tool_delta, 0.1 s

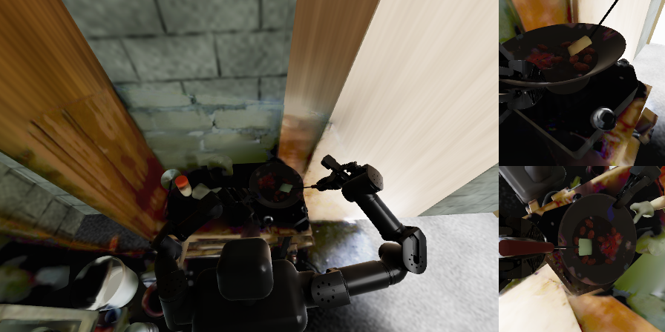R 328 844 536, -39 87 28, 54 -3 84, 17. L 9 984 557, 58 70 41, -58 71 -40, 6. Camera 1179, -2 78 62, 100 3 0

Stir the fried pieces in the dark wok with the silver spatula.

R498485495500501499483 L500500500500500500494
